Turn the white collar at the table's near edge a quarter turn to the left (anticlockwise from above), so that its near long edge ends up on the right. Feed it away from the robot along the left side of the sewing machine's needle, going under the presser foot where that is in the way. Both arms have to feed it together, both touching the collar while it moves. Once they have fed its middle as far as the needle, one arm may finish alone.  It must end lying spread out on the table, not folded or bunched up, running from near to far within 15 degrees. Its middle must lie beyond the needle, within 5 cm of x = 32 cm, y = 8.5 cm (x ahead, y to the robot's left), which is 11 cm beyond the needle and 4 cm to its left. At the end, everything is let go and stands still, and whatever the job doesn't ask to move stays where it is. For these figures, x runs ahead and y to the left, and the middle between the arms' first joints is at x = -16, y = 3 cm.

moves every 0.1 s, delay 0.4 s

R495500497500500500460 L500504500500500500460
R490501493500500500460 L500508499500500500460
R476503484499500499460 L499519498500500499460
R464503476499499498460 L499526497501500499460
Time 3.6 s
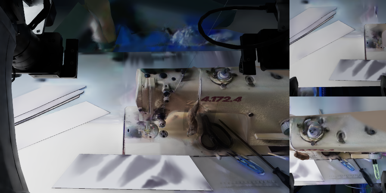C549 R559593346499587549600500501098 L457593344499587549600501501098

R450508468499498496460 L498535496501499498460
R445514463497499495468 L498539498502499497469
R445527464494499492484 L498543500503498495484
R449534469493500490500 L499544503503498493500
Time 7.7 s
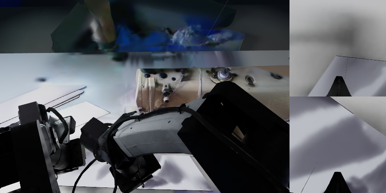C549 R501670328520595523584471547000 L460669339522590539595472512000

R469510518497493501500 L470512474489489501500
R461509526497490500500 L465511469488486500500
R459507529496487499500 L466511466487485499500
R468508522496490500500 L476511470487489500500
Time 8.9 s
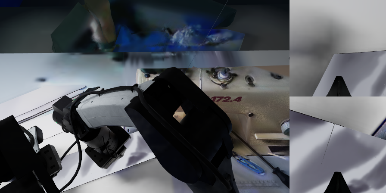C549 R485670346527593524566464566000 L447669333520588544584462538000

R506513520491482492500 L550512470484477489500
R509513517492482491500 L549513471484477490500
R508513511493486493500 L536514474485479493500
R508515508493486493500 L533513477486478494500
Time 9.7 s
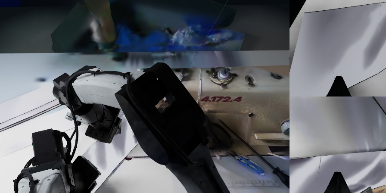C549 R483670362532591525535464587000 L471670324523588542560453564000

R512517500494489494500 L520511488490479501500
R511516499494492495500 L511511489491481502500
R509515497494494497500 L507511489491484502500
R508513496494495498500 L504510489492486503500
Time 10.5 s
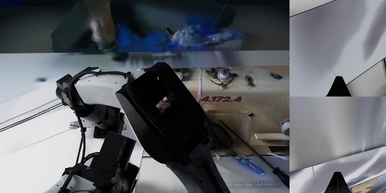C549 R487670364538588530508464593000 L493670324520589542539454579000

R505511494494499500500 L501508488493496503500
R505510494495499501500 L502508488493496503500
R505510494495499501500 L501508487493497503500
R504510494495500501500 L499508487493498503500
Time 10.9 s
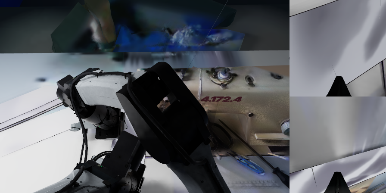C549 R488670365538587532503465593000 L496670324518589542533454583000

R503510494494500502500 L496507487493499503500
R503510493494501502500 L494508485493500504500
R503510493494501502500 L494508485493501504500
R500500500500500500500 L500500500500500500500
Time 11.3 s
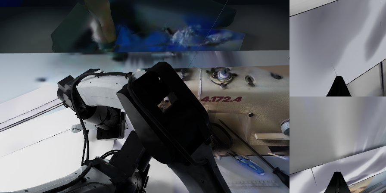C549 R488670365539586533500465594000 L499670325516589542530455584000

hold
hold
L499501498
L498501498
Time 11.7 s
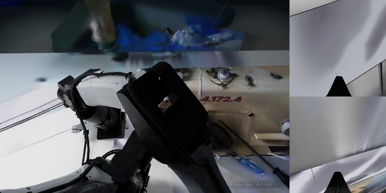C549 R489670365539586533499465594000 L499670325516589542528455585000

L498501498
L498501498
L498501498
L498501498
L498501498
L498501498
L499501498
L499501498
L499501499
hold
R498500505502500501500 L498500503501499501500
R496499510504500502500 L496500508503498501500
R495500517505500502500 L496502515505498500500
R495501523506500502500 L496503520507498499500
R494502532508500502500 L496504529510498497500
R493503539510500502500 L495504534512499496500
R492504542512499501500 L495507537512499496500
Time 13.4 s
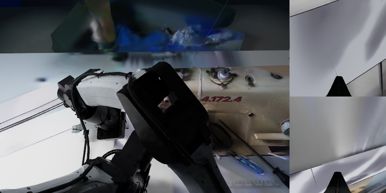C549 R489670365539586533499465594000 L499670325517589542528455585000

R492505544512499501500 L495508537513500496500
R493506544512499501500 L496508536513500496500
R493507543511499501500 L495507535512500496500
R495509542511499501500 L494510532511500496500
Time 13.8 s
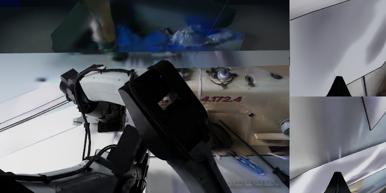C549 R488669373537585537501460591000 L499669334520584551523446581000

R495510541510499500500 L494511532510500496500
R496512537509499500500 L494511527508499497500
R497513532507499500500 L494511522506499499500
R498514522505499500500 L494511512
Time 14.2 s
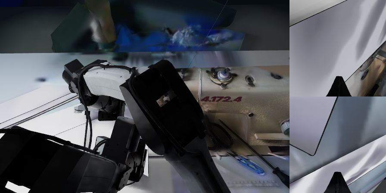C549 R487669385536581547501450586000 L500669347526573563517433572000

R499514516 L494512507500500501500
R498505513504499500500 L496503506502500501500
R498497513505500500500 L498495507504500500500
R497489511505500500500 L497489505505500500500
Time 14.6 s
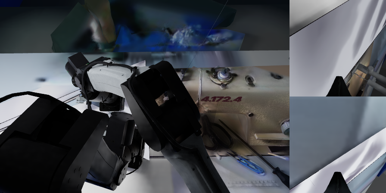C549 R486669395535576555501441581000 L500669358530563572511423563000

R497481511506501501500 L497482506506500500500
R495477508506501501500 L495479502506499500500
R494474506505501501500 L493477498506499500500
R494476505505501500500 L494480500507499500500
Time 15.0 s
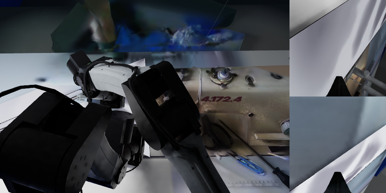C549 R486669398535574557501439579000 L500669359531561573510422561000

R495479506506501501500 L495486504506499501500
R495484505506501501500 L497491507506500501500
R495487505506501501500 L498492508507500500500
R500500500500500500500 L500500500500500500500
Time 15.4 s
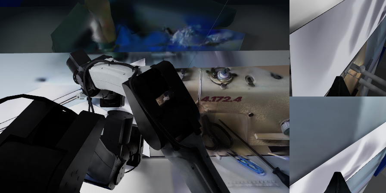C549 R486668399535574557500439579000 L499667358531561573510422561000

L500500500
L500497502
R500497501 L500493506504500499500
R500496502 L500491508505499499500
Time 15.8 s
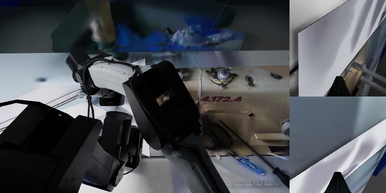C549 R486667399535575557500439579000 L499667356531562572511423562000

R500496502 L501491507505500499500
R500496502 L501491507505500499500
R500496502 L500491508505499499500
R500496502 L501491507505500499500
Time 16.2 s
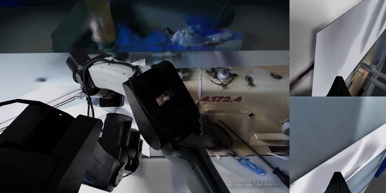C549 R486668398534576556500441580000 L498669355530565569511425565000

R500496502 L501492506504500499500
R500497502 L500494504
R499497502 L500496503
R499498501 L500497502
R498498501 L499498502
R498498501 L499498501
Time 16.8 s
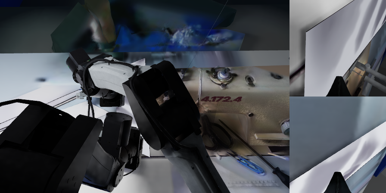C549 R486668398535575556500440580000 L499668356531563571511423563000

R498498501
R498498501
R498499501
hold
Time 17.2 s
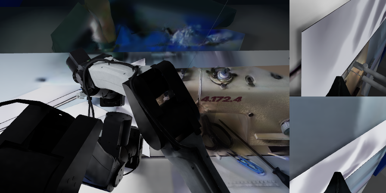C549 R486668398535575556500440580000 L499667356531562572510423563000

hold
hold
hold
hold
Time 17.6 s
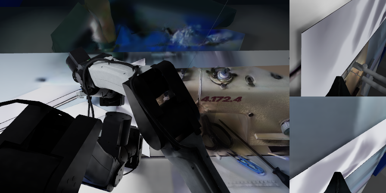C549 R486667399535574557500439579000 L499667356531562572510423562000

hold
R499492499 L499498497500500501500
R499484499501500501500 L497496493500500502500
R497464496502499503500 L491489483499502504500
R497446494504499505500 L486487472498503506500
R494430492506498507539 L479490463496504508539
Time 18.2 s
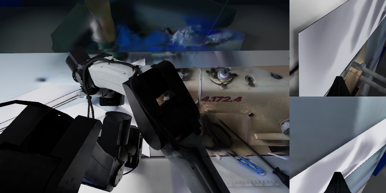C549 R486667399535574557500439579000 L499667356531562572511422562000

R490419491508498509539 L477496458493505509539
R487427488507497509540 L475504457490505510540
R486441486506497509521 L476509456489506510521
R490461486503498506514 L482516462488506508514
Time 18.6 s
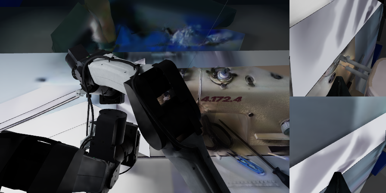C549 R486662398535574557500439579006 L496658354531558576512419557006

R493473487502498505500 L488521467488506506500
R496481491501499504500 L496523475488505504500
R498483493501499504500 L500520482490504502500
R499484494501500504500 L502516488493503501500
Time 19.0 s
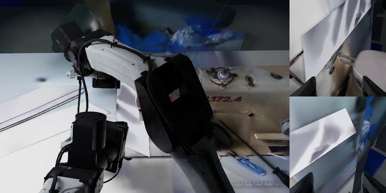C549 R483644397528572564503433574056 L487650346528557577519418554056

R499484494501499504500 L502513491495502501500
R499484494501499504500 L501510493496501501500
R498484494501499504500 L501510494496501500500
R498485495501499504500 L501508495497501500500
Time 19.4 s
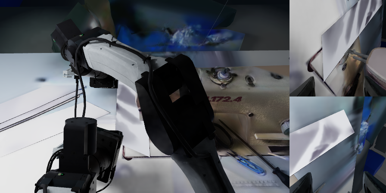C549 R482642396528572564503433574057 L485652341528563572524423559058

R498492496 L501506497
R499501497 L501504498
R500507498 L500502499
R500507499
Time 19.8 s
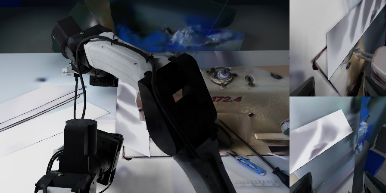C549 R482639395526571565504432573057 L485654340528565570525424560058

R500504501
R499502502
R499501502
R499501502
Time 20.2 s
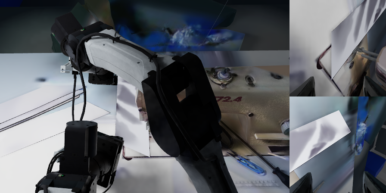C549 R481637394524572565505432573057 L485655339528566569526425561058

R499501502
R499501502
R499501502
R499501502
hold
R500502501
R500503500
R500504500
R500504500
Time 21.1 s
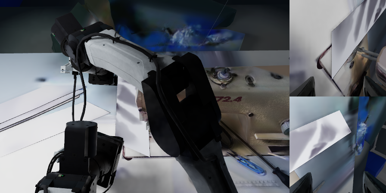C549 R481637394524572565505432573057 L485655339529566569526425561058

R500503500
hold
hold
hold
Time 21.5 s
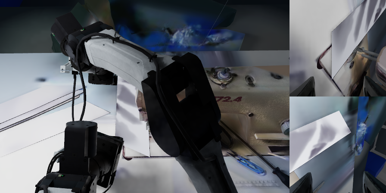C549 R481637394524572565505432573057 L485655339529566569526425561058

hold
hold
hold
hold
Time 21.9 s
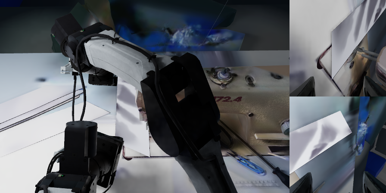C549 R481638394524572565505432574057 L485655339529566569526425561058

hold
hold
hold
hold
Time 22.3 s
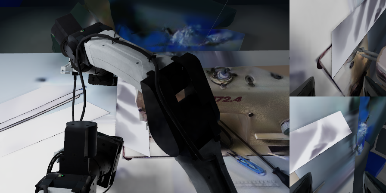C549 R481638394524572565505432573057 L485655339529566569526425561058

hold
hold
hold
hold
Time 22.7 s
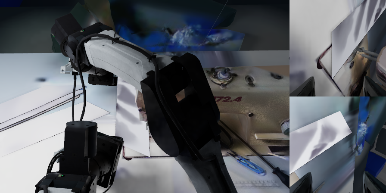C549 R481638394524572565505432573057 L485655339529566569526425561058

done
